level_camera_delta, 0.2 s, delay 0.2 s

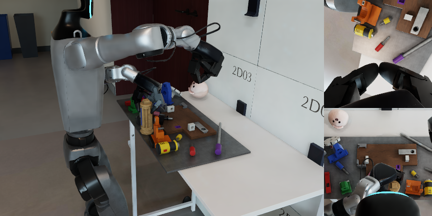R 115 294 859, -19 97 -15, 77 24 59, 0, tips -13 84 122, -12 91 121, -50 44 58. L -51 423 943, -15 89 -44, 92 -3 -38, 34, tips 10 63 124, 12 105 131, 46 41 54. Camera 514, 0 40 92, 100 -1 0

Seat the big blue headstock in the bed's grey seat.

R500500500500500500500t500500500i500500500 L501500500500499499526t502492501i501506501
